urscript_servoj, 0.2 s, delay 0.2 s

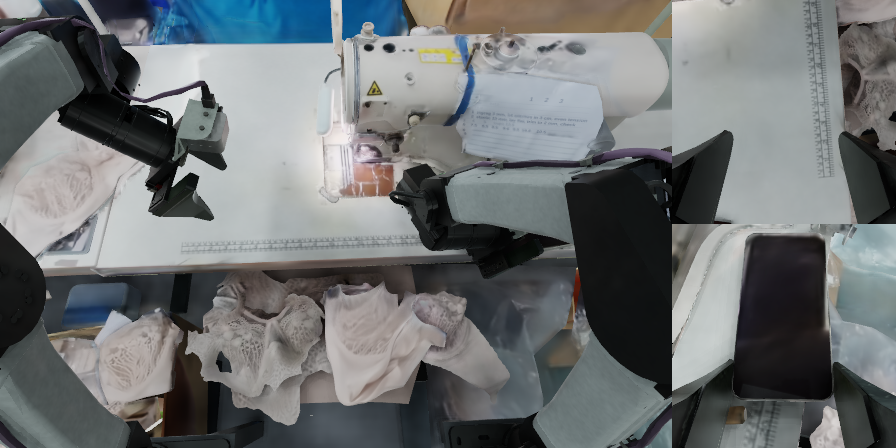R joints 18 114 59 -50 65 108, 312 -294 17, 18 -89 -41, -98 -19 -3, 77. L joints 3 118 99 -81 44 103, 370 176 111, -8 -70 -71, -99 10 1, 86. Camera 79 14 575, 43 -4 -90, -5 -100 2
servoj([0.3182, 1.9884, 1.0288, -0.8652, 1.1354, 1.8772]) # right
rq_move(31) # right
servoj([0.0544, 2.0532, 1.7358, -1.4183, 0.7697, 1.7903]) # left
rq_move(2) # left

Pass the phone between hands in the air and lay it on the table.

servoj([0.3282, 1.9466, 1.0491, -0.9566, 1.1295, 1.8978]) # right
rq_move(153) # right
rq_move(0) # left
